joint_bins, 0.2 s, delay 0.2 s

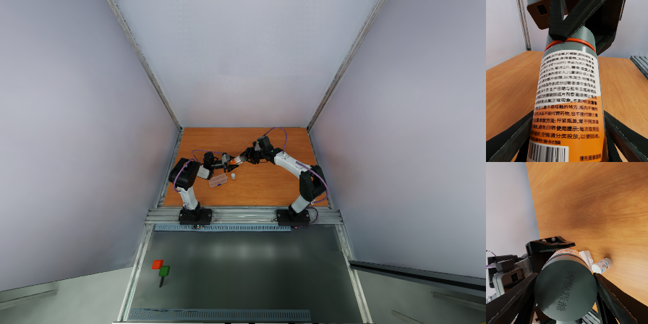R joints 32 95 68 -19 -32 58, 329 -1 184, 22 77 -60, -13 -59 -80, 50. L joints -16 107 33 62 61 9, 319 55 137, 21 -97 -10, -98 -21 2, 53. Camera -162 6 967, 50 0 -86, 0 -100 0

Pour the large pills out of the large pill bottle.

125 128 119 146 117 104 22 127 128 128 128 127 128 33
